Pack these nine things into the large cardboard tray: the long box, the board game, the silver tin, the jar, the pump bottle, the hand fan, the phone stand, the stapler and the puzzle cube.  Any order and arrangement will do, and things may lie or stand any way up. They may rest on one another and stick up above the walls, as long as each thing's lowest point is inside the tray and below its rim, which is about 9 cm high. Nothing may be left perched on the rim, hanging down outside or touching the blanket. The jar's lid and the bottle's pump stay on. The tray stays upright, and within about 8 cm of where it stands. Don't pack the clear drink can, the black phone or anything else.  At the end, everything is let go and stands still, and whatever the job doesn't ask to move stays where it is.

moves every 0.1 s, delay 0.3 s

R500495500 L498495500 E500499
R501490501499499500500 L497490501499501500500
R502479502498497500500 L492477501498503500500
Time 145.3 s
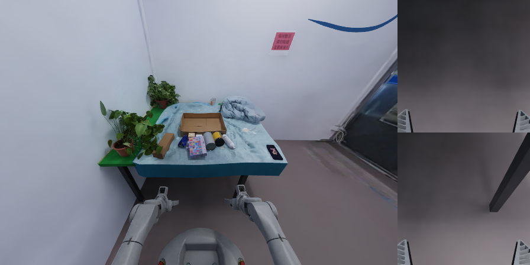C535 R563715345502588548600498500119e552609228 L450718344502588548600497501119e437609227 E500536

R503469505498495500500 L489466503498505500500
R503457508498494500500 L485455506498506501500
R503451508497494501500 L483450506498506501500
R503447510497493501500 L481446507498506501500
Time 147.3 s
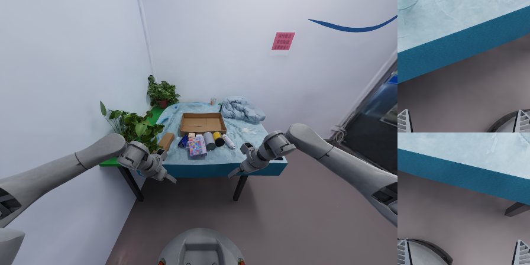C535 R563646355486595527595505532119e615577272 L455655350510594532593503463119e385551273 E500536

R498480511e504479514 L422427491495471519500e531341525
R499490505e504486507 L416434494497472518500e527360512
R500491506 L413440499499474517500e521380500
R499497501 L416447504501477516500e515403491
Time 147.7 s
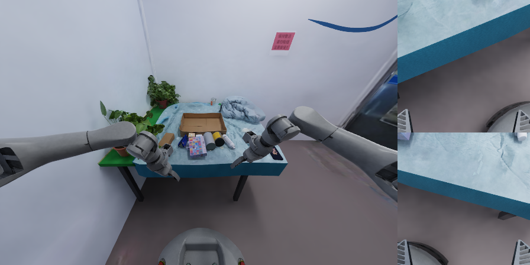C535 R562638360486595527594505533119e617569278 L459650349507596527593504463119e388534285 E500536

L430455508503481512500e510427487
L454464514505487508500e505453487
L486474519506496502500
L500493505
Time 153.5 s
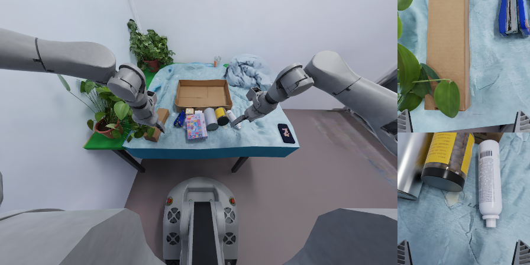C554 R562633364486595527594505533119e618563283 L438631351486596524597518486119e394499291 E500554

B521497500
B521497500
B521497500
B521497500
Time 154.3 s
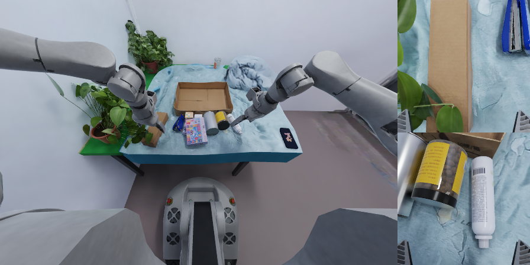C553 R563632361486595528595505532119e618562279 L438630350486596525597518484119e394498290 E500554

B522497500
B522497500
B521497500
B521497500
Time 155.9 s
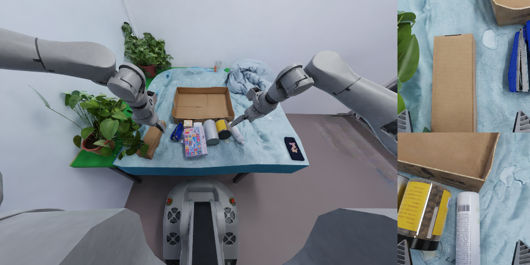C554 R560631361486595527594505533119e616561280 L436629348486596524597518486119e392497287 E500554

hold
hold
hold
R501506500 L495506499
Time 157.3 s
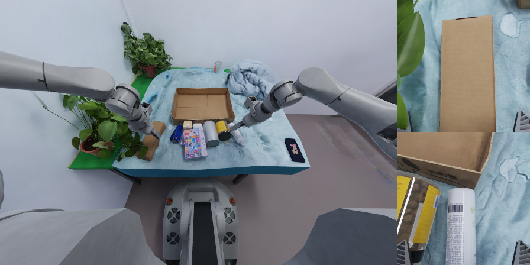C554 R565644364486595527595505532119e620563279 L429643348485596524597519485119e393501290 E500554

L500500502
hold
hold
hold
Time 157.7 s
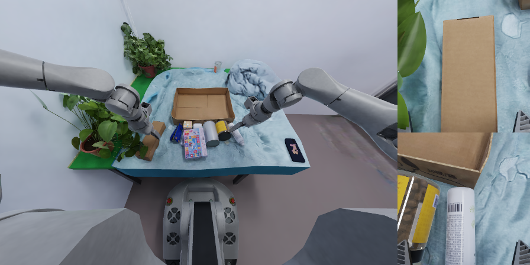C554 R566644364486595527595505532119e620563279 L429643349485596525597519485119e394500291 E500554

hold
R500505500500500500460 L500502501499499500485
R500509501500500500460 L500504502499499500485
R498518502499500500472 L501514504500500500494
R498525504e497503502 L501523504e513504517
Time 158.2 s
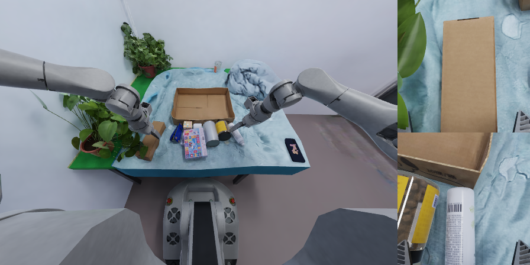C554 R566645364486595527595505532110e620563279 L429643349485596525597519486115e394500291 E500554

R496526503e498502501 L501525504e515505518
R498516509 L501522506
R498512507 L500517504
R497511503 L500513502
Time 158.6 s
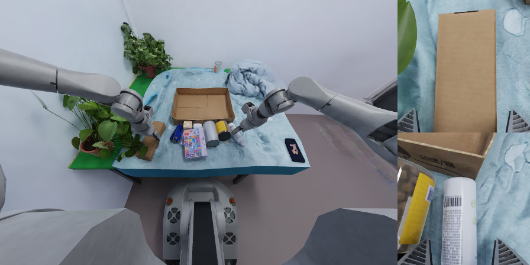C554 R565654363487596525595505532072e618565279 L429649350485596524597518487103e397502295 E500554

R498506501 L501506502
R499502500 L501502502
L501499503
L501499502
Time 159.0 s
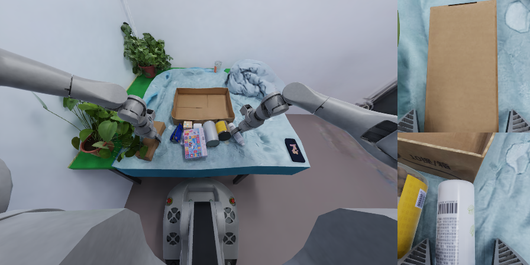C554 R565659366487596526595504532072e617567280 L429656351485596524597519487103e400504300 E500554

L501499502
L501499502
hold
hold
hold
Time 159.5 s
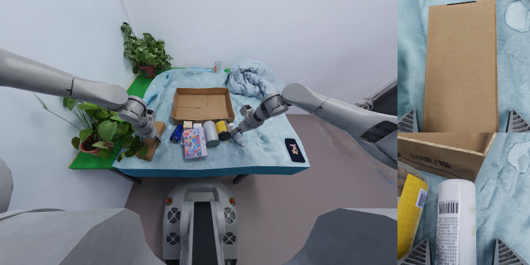C554 R565659366486596526595505532072e617567280 L429656351485596524597519486103e400505300 E500554

hold
R500500500501500500495 L500500500500500500495
R500500500501500500495 L500500500500500500495
R499499500500500500489 L500500500500500500489
R499498501500500500489 L500500500500500500489
R499498500500500500489 L500500500500500500489
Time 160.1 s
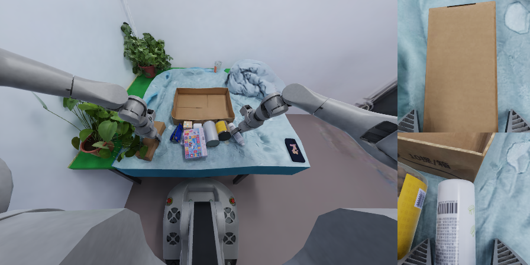C554 R565660366487595527595504532069e617567279 L429656352485596524597519486100e400505300 E500554

R500499499500500500489 L500500500500500500489
R500499500500500500489 L500500500500500500489
R500500500500500500489 L500500500500500500489
R500500500500500500489 L500500499500500500495
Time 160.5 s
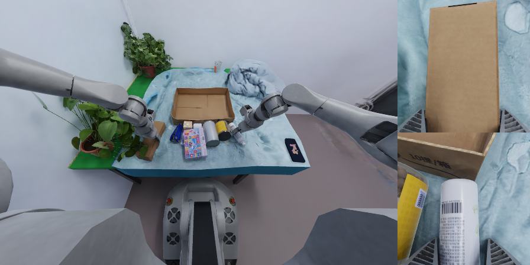C554 R565659366487595527595505532051e617567279 L429656352485596524597519486084e400505300 E500554

R500500500500500500489 L500500499500500500495
R500500500500500500489 L500500500500500500495
R500500500500500500495 L500500500500500500505
R500499500500500500495
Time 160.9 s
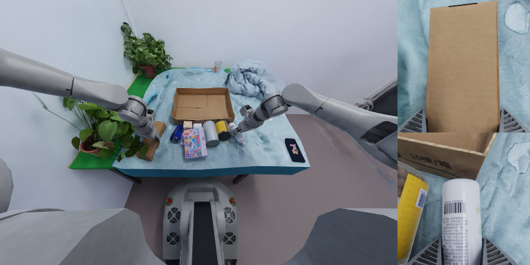C554 R565659366487595527595505532045e617567279 L429656352485596524597519486083e400505300 E500554

R500500500500500500495
R500500500500500500505
hold
hold
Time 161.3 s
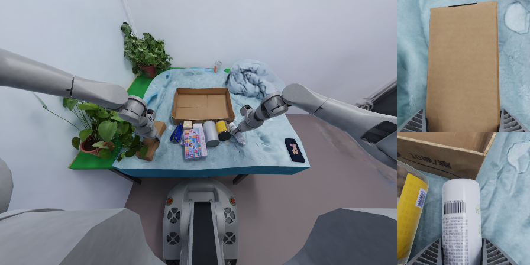C554 R565659366487595527595504532044e617567279 L429656352485596524597519486083e401505300 E500554

R500493500 L506498499
R500487500 L512495499
R500470502 L524484498
R501457502 L534474498
R502444504502502498500 L531457500501499500500e516467500
R503438504503505495500 L524444500501497499500e512458491
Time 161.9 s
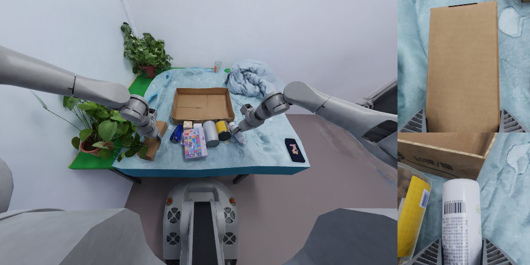C554 R565656365486596526595505532045e618565280 L433654352485596524597519486083e402503301 E500554

R500447513503506495500e506465517 L518441514503497499500
R497460520503507495500e505451522 L515448522503497500500
R494465546506509494500 L517467534501496500500e531474508
R489469565508510494500 L520480548501496500500e544482519
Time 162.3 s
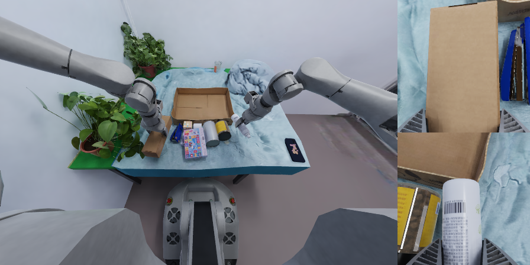C554 R564637364491596526596502528045e619557284 L445637351486596524598517490083e407493301 E500554

R482476575507509494500 L524488559502497500500
R478483574506509494500 L526495558501496500500
R476491570505509493500 L526499557500496500500
R475494568504509493500 L526500557500496500500
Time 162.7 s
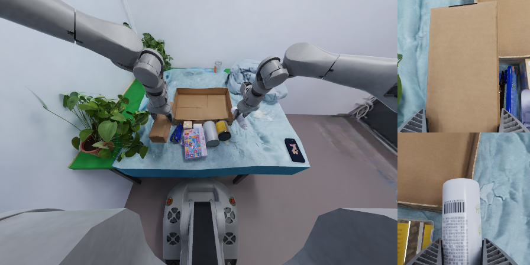C554 R562630378503596529598492516045e614542297 L453624368486596526599516496083e419485304 E500554

R477497559503507494500 L524500550500497500500
R480500548501506495500 L522501544499497500500
R487503531501504496500e439497514 L516502529
R490502520501502497500e454497507 L510503516
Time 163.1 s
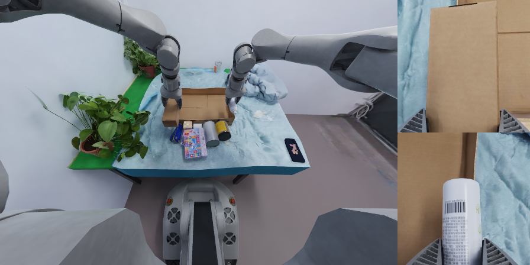C554 R554626409516593534598483500045e589537315 L465622395485595527599515503083e438491314 E500554

R492495513 L505502505
R497496505 L503501500
R502500501 L502501498
R503500501 L501500498
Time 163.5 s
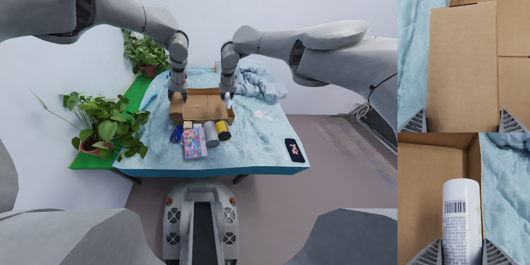C554 R550627417521592533598480496045e570537320 L469622404484595526599515504083e448497318 E500554

R503500501 L501500498e495500500
R503500501
R502499501 L495501500
L496500501
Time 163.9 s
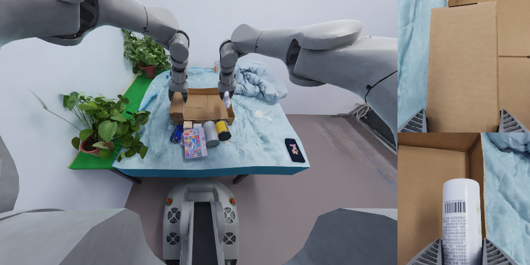C554 R549627418521592534598479496045e569537321 L470622403485595526599515504083e449498318 E500554

L498499501
hold
hold
hold
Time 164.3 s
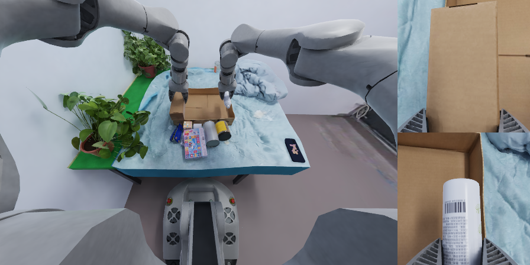C554 R550627418521592534598479496045e569537321 L470622403485596525599515504082e448498318 E500554

hold
L501500500501500500505
L500500500 B505498500
B510498500
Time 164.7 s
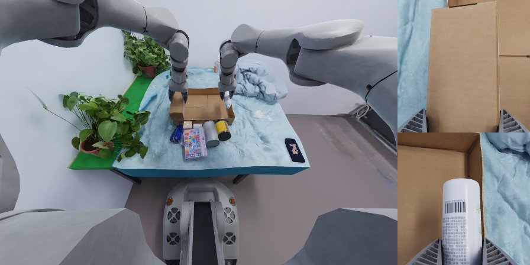C554 R550627418521592534598479496045e569537321 L469622403485595526599515504082e448498318 E500554

B515497500
B519497500
B521496500
B521496500
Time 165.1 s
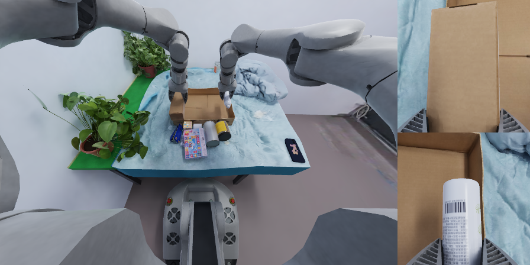C554 R550627418521592534598479496045e569537321 L469622403485595526599515504082e448498318 E500554

B521496500
B521496500
B521496500
B521496500
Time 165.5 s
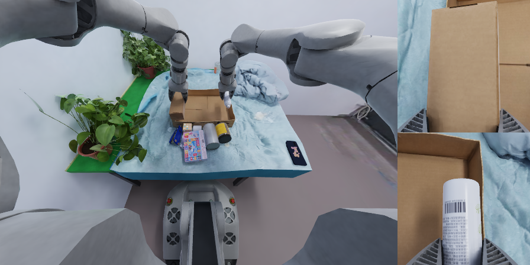C553 R552622418521592534598479496045e571532320 L471618403485595526599515504081e449494318 E500554

L500501500500500500505 B521496500
L500501500500500500505 B521496500
B521496500
B521496500
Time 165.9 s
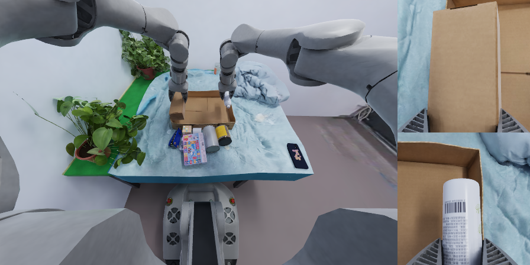C553 R547626416521592534598479496045e566536319 L467622401484595526599515505079e445498316 E500554

B522496500
B522496501
B522495500
B521495500
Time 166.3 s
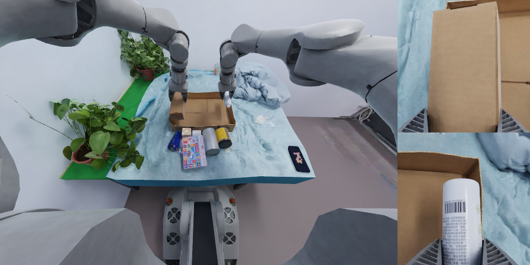C554 R553626415521592534598479496045e572536317 L472621400484595526599515504079e450497315 E500554

B521495500
B521496500
B521496500
B521496500
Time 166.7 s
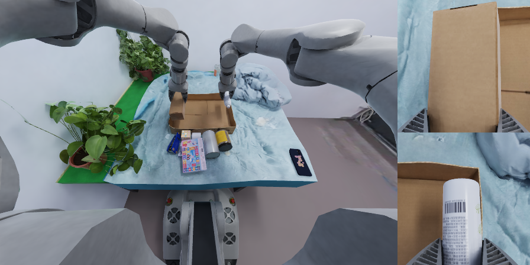C553 R549624419521592534598479496045e568534321 L468619404484595526599515504079e446495318 E500554

B521496500
B516496500
B512497500
B507497500
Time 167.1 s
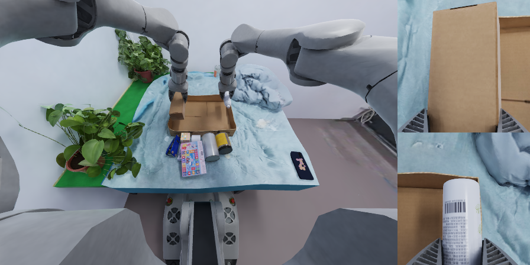C554 R551629414521592534598479496045e570539317 L470625399484595526599515505079e449500313 E500554

hold
hold
hold
hold
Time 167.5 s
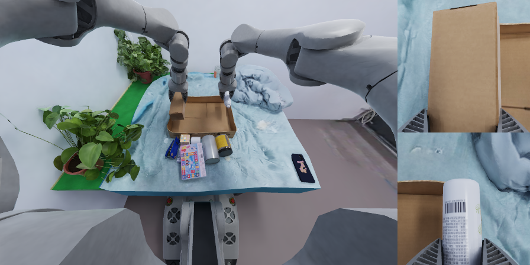C554 R551627417521592534598479496045e569538319 L470623402485595526599515504079e448499317 E500554

R500507500 L500506499500499501500
R500513500 L499512499500499503500
R498529498 L499528497499499505500
R496542497 L498540498499499507500
R496551497 L499549498500500505500
R496553497 L501552499e509539507
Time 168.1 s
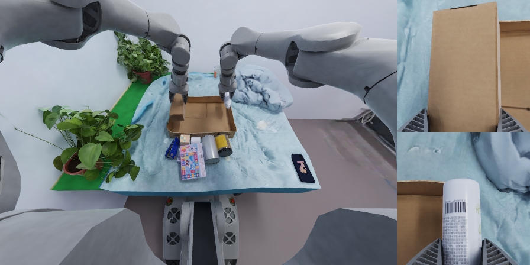C554 R551632417522591534598478495045e567541318 L469628402481595526598518505079e450503318 E500554

R495542497e470528490 L501542499e504533505
R494531495 L501532497
R495521495e487514494 L502519500
R496516496 L502512501
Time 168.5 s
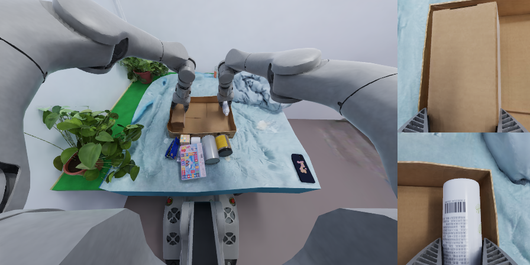C554 R552648418522591535598479495045e560549316 L469644402477594527597523505079e455513320 E500554

R496509498 L500506501
R496504499
R497502500
R497502500
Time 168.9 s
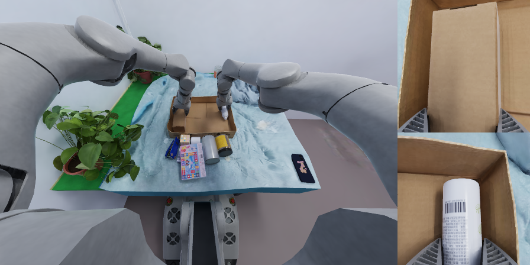C554 R551655417522591535598478496045e555555314 L469652402477594526597522505079e457520321 E500554

R497501500
R498500500
hold
hold
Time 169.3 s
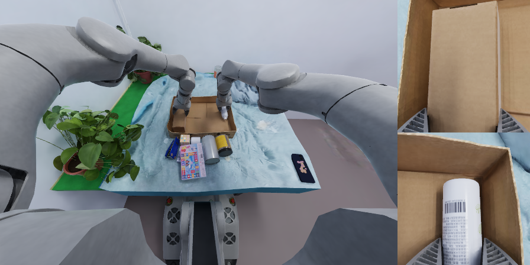C554 R551655417521591535598479496045e555555314 L469652402477594526597522505079e457520321 E500554

hold
hold
R500500500500500500514 L500500499499500500514
R500500500500500500509 L500500499499500500510
R500500500500500500505 L501500499500500500506
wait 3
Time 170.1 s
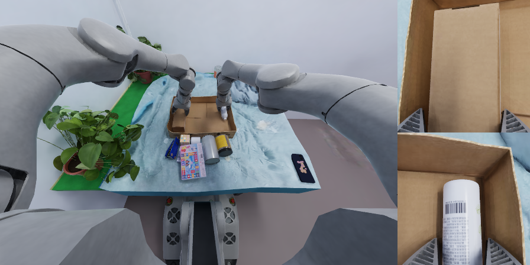C554 R551655417521591535598479496054e554555314 L469652402477594526597523505089e457520320 E500554

R499495499500499501500 L501492501
R497491499500498502500 L503485501
R495478497500495505500 L509470500500505499500
R495467495500493508500e578466509 L512459499499510498500
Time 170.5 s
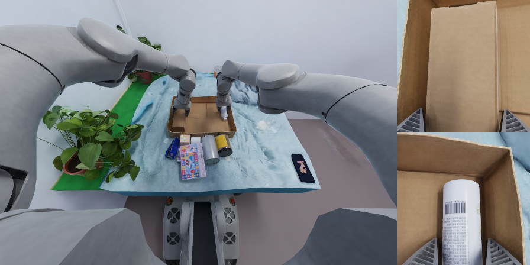C554 R550655417521591535598479496054e558553314 L469652402477594526597523505089e456518320 E500554

R495451494500494508500e566463506 L510461495500512498500
R497441494499497506500e541466503 L507469490500512498500
R496453488498499504500 L504483481500514498500
R497466482 L501492476500516498500
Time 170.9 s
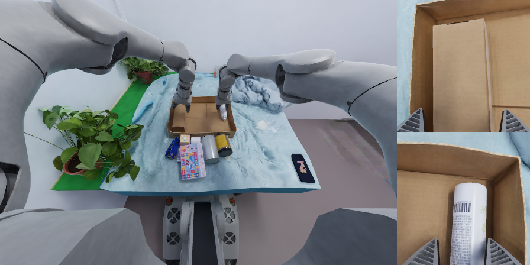C554 R547648415512593535599486503054e570547317 L472641401480594527598521497089e453511320 E500554

R499480469498499502500 L500497460499519497500
R500488460497499504500 L500497447499523496500
R503496450497499504500 L500497436499526495500
R504498445497500504500e547483479 L501497431500527495500
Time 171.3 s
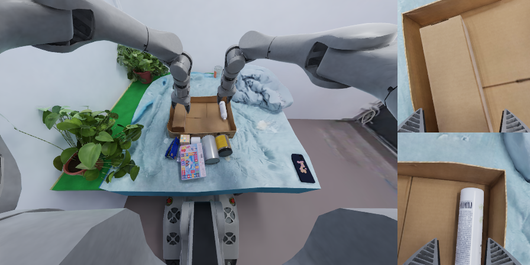C554 R544632409507594533599491506054e584538316 L474635392489595530595519476089e441500316 E500554

R503499441497500504500e543481477 L502497429499527494500e435499467
R502494444498500503500 L504497428499528494500e436507463
R502496442497500503500 L500499425498528495500
R503500440496500504500 L501499425498528495500
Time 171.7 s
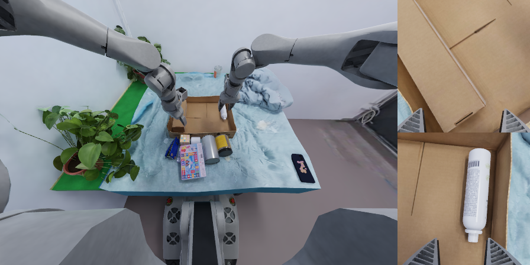C554 R543631388501596529600497508054e601534309 L474635366505595530580514442089e419493307 E500554

R504501439496500504500 L502497436499525495500
R504501438496499503500e528491470 L503496445499523495500e459521454
R503505440496499503500e524491471 L503498460499519496500e471519464
R498502446497500505500 L502502469499514497500
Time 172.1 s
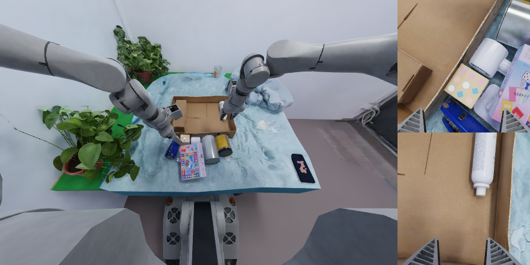C554 R543629366496596526600502509054e614531299 L473636337522595523551509414089e398497292 E500554

R499510456498500504500 L503509471500513497500
R500518464 L504517465500514497500
R500518474498500501500e505498491 L507514473500511497500
R500513481e502491497 L508509485500508497500
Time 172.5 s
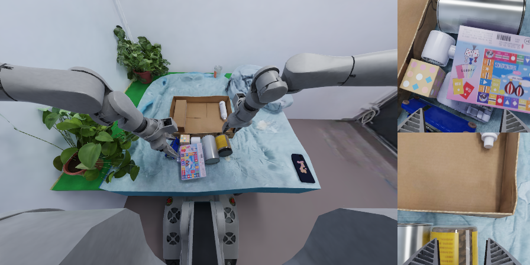C554 R543631344491597522599507510054e623530288 L473637321531594515527506404089e387503279 E500554

R499500498 L505504494500504499500
L502500499
hold
R500501498 L500501497
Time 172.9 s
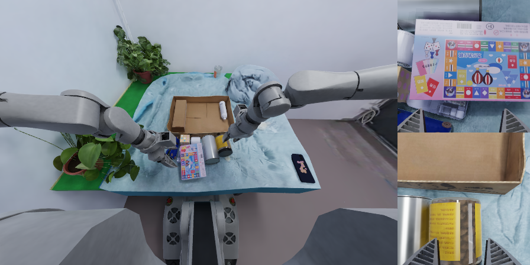C554 R543637335489597520599509510054e626531284 L474643311535593510514505401089e383509274 E500554

L500501497
L500500498
hold
hold
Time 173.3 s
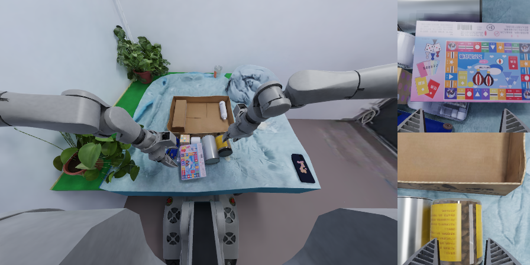C554 R543637335489597520599509510054e626530284 L474643311535593510514505401089e384508274 E500554

hold
R500502500500500501539
R500504501500500501539
R501512502499500500523e496494507
R501521503499499499505e494494511
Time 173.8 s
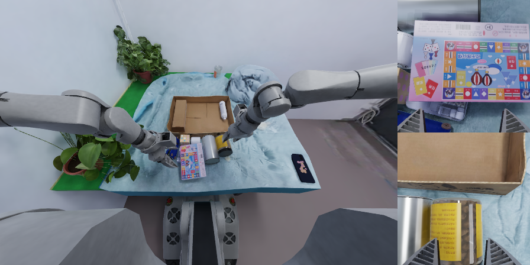C554 R543637335489597520599509510062e625530284 L474643311535593510513505401089e384508274 E500554

R500521509
R500525506
R501525501
R501521500
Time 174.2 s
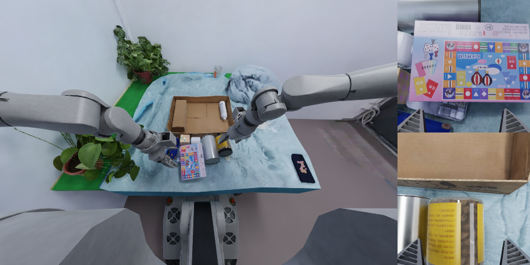C554 R542643336489597520599509511092e624529286 L474643311535593510513505401089e384508274 E500554

R502516500e495497507
R502513500e495494508
R500504504
R500500503
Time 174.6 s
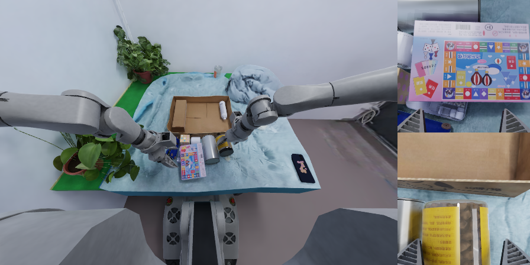C554 R542651336488597519599509511093e622531289 L474643311535593510513505401089e384508274 E500554

hold
hold
hold
hold
